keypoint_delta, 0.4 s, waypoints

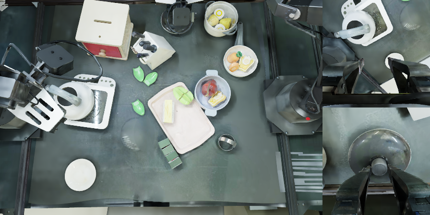R 61 654 473, 2 100 0, -100 2 -3, 25. L -249 465 84, -2 100 -1, 79 1 -61, 43. Camera 708, 1 98 20, 100 -1 0

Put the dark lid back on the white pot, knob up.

R569403499482500504508499505 L500500500496500503504500497
